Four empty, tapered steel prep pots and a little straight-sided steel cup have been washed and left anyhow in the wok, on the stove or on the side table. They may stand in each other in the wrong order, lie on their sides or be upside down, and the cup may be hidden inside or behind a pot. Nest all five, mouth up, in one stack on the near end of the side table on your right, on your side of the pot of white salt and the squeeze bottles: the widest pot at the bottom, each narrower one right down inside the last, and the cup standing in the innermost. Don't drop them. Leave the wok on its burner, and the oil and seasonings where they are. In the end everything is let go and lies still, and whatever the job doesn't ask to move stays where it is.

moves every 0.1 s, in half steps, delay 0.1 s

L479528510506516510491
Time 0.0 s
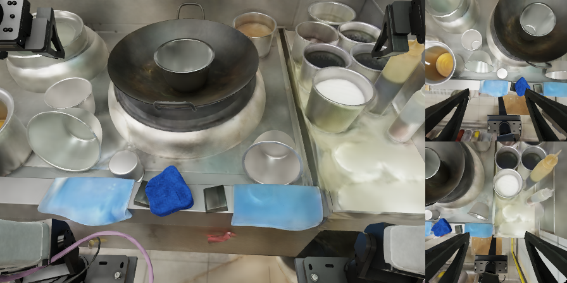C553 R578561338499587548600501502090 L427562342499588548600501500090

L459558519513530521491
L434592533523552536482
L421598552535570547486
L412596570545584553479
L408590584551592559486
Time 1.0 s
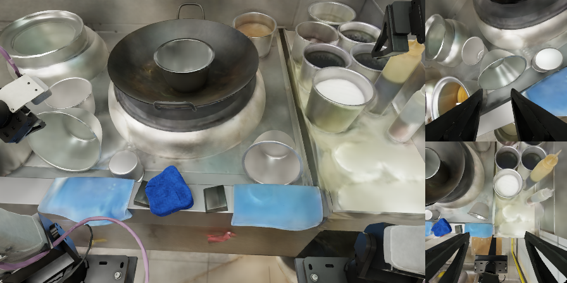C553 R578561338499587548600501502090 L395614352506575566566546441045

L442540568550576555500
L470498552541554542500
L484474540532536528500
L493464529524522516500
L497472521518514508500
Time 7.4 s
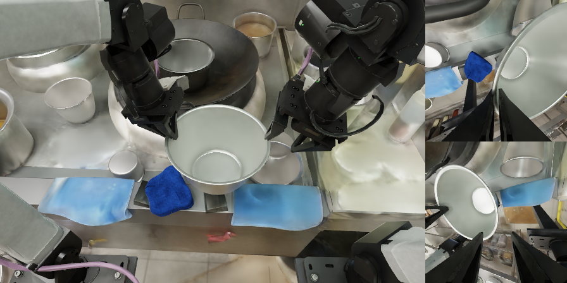C553 R530589315466594509590535476045 L482602329530595491592469475006

L500494500
L498496501
L498496501
hold
hold
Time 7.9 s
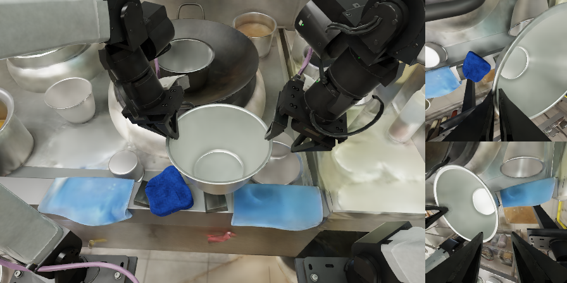C553 R530589315466594509590535476045 L482601329531595491591468475006

hold
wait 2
R494524502499500498494
R490548503497500497494
R484568506
R482570513499504498500
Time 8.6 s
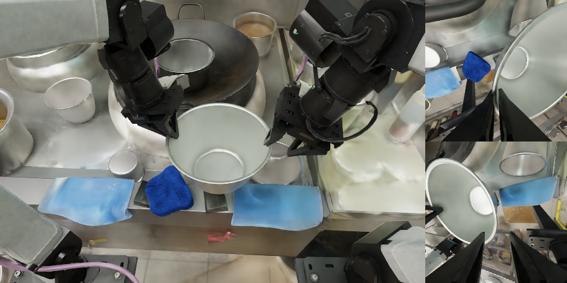C553 R529595313468594505592533477040 L482601329531595491591468475006

R482546518
R484526521505506503500
R490510519507504502500
R496504514504504502500
R499504508503504500461
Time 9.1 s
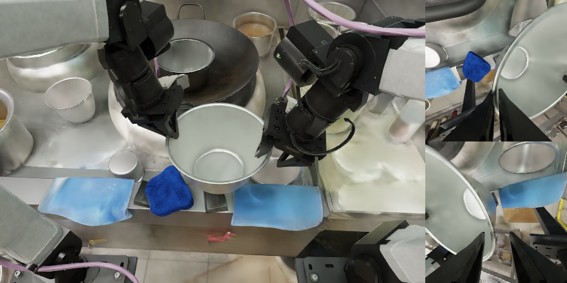C553 R526600315467594506591534476040 L482601329531595491591468475006

R501504507503504500461
R502504506502504499484
R503504500502496499494 L497504500
R503504500502496499495 L497504500
R502504499502494499495 L497504500
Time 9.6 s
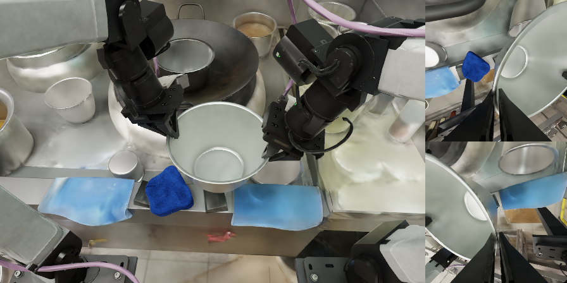C553 R526601316467594507590534472006 L483600329531595492591467475006

R502504499 L497504500
R503502497 L497504500
R503502497 L497504500
L499504498
hold
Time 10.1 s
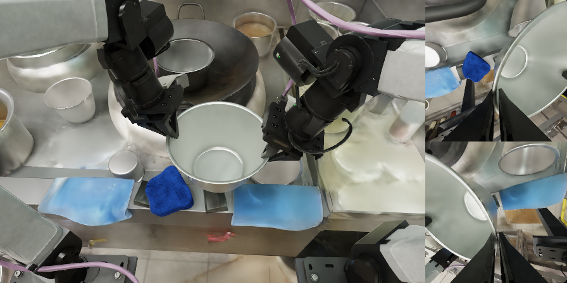C553 R526601316466594507590534473006 L483601329531595492591468475006

L499504498
hold
hold
hold
hold
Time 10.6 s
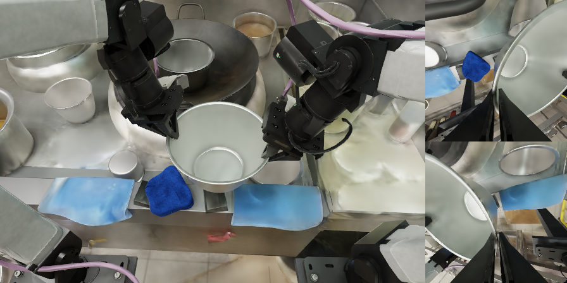C553 R526601316467594508590534474006 L483601329531595491591467476006

L498502501500502500519
L498500501501502502519
L490476506501500502516
R488492508500514506495 L482452507
R516476510503534510495 L452452527502500506506
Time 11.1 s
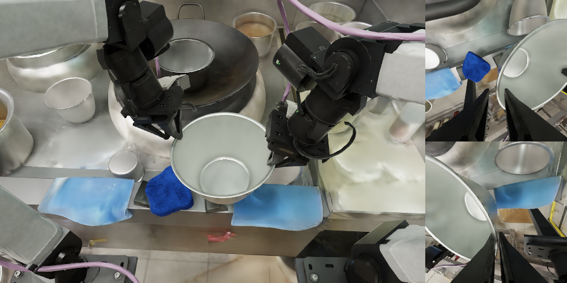C553 R529603313471596503594529481006 L482599330532594492590467472025

R548466504503552510495 L426468540505504512505
R594458493505574509495 L394514551505512522510
R625458483502588506495 L378552560506520529508
R638474477497594503495 L370574569508526530511
R641490474493592501495 L368578576513530531507
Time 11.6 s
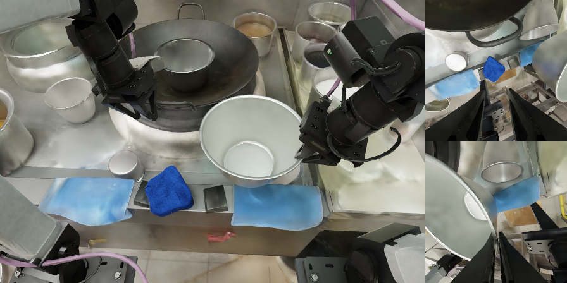C553 R546596313473594521579534449006 L462599341522597495591478465040

R635512479491588502495 L366576580518532530500
R632522485494584502495 L366574580519532531500
R622538495497576503495 L360568580520534533500
R619544506503572503495 L356562578521534534500
R616560522507568502495 L350554573523536536500
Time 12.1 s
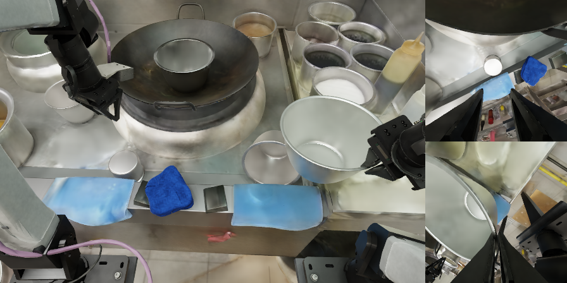C553 R574602309488596526537529412006 L435612355505600504585498447043

R619570538510568499495 L345548572523536536500
R622582551513568497495 L349548576523534536500
R630586557515570493495 L357548582521534534500
R621570555517566489495 L380554597520530530500
R611550553518560487495 L396554612521526527500
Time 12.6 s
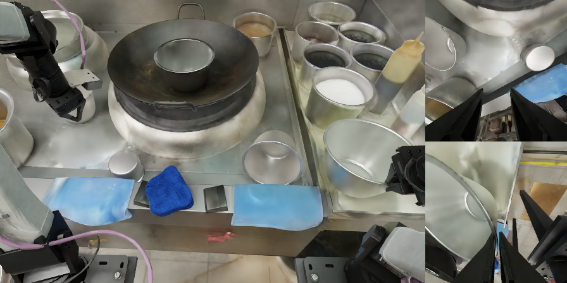C553 R593622311495597524501524403006 L407623366489598515571519432043

R581520546520544486495 L421558636521520524500
R555502537517530489495 L440566646520514520500
R535492525513522491495 L461560630515508514500
R523492517510518497495 L475552606512502508500
R518494511509518498495 L488528566510498505500
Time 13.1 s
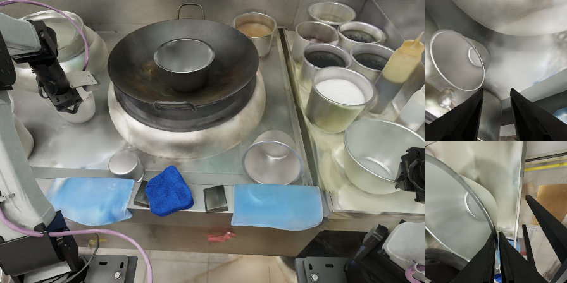C553 R602625316503596529491529405006 L396636388482595524559530425043

R515494511507516499495 L498512538507496502500
R513494510507514499495 L501506520504496502500
R511494507504512499495 L501506517504494502500
R507496505503508500495 L503508516503494500500
R503496503 L502508514503494500500
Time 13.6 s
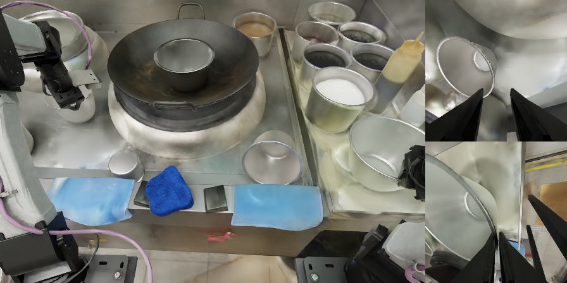C553 R603625317506595531484532406006 L395636392481595526558532425043

L503508513503494500500
L501506507503494500500
L500504503502494499500
hold
hold
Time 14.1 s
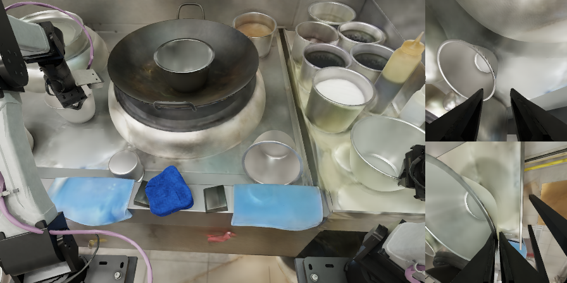C553 R603625317506595531483532407006 L395637393480594527560533427043

hold
hold
R501516502
R501534502
R500542500
R497544497
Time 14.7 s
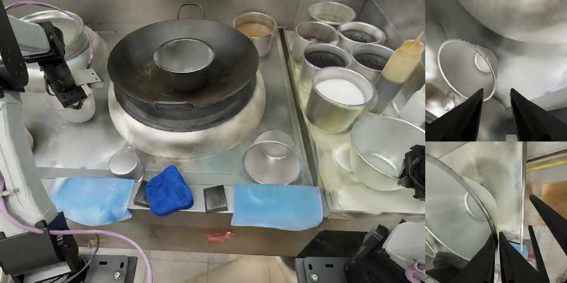C553 R604627318506595531483532407006 L395637393480594527560533427043

R497532497
R499526498
R495524494
R492522491
R491520487494498502517
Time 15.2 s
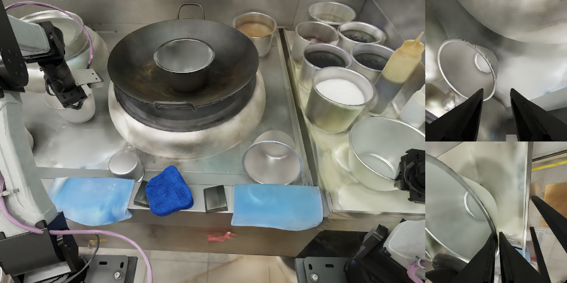C553 R605629319507594534484535408006 L395637393480594527560533427043

R490520485494498502517
R490520485493498504513
R484522482491498505500
R484518482491500505500
R490510485493500504500
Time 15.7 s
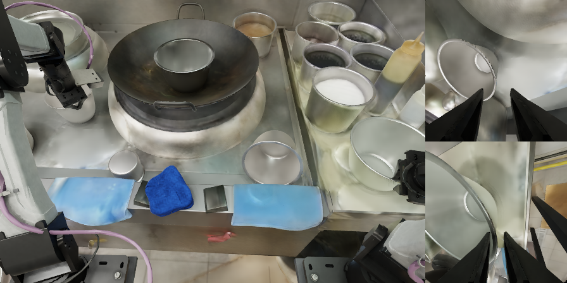C553 R604631319507594534484534407022 L395637393480594527560533427043

R494504492
R496502495
R496502495
R499502496
R500500494
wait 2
R498474488
R496448480
R475424492503494497500
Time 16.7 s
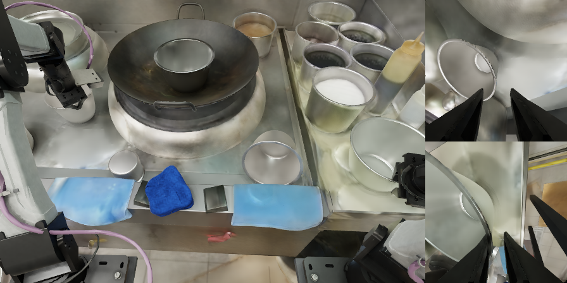C553 R603630317505595531484531406022 L395637393480594527560533427043

R455410512506488495500
R420424548506478492507
R393438575506472492507
R384450592508474494508
R390450599511480491505
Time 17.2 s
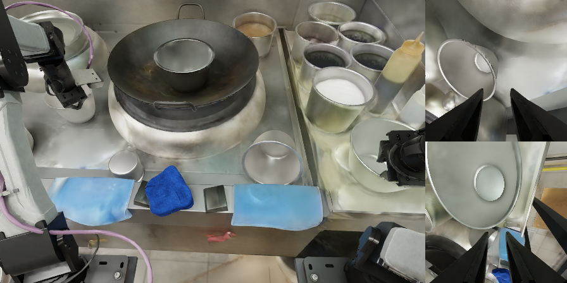C553 R585617325503594533508533406030 L395637393480594527560533427043

R398448608514484488507
R397448614517484489505
R396446618519484489507
R394442625522484489505
R391440628524480488505
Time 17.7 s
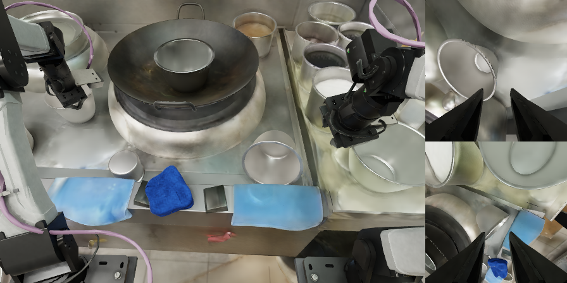C553 R561610344502593536532533411041 L395637393480594527560533427043

R388442627523478490500
R387446623522476489500
R384450620521474490500
R382460617518472490500
R382470614517470489500
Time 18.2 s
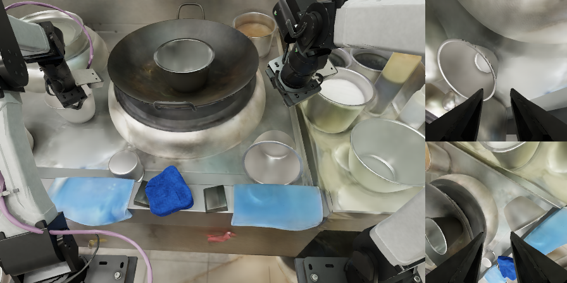C553 R536602367500590544552538423043 L395637393480594527560533427043

R384486610515468487500
R381496607515466487500
R383508603514464488500
R384516602514464488500
R399518589512468490500
